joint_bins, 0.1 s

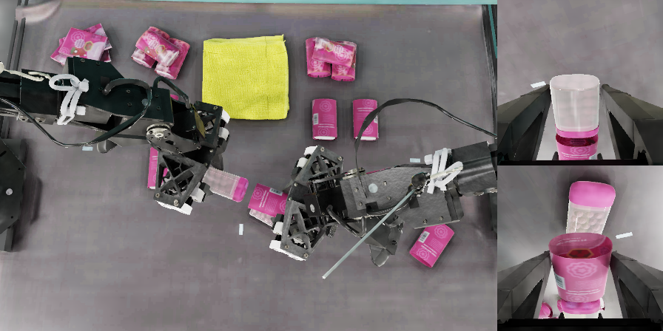R joints 7 11 25 -16 36 -142, -19 -43 74, 13 35 -93, -94 34 0, 41. L joints 7 8 22 -9 48 -149, 20 67 74, -9 -22 -97, 94 -33 -1, 34. Camera -169 6 806, 28 1 -96, 2 -100 0

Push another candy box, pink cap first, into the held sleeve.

128 128 128 128 128 128 122 127 130 125 128 129 127 93
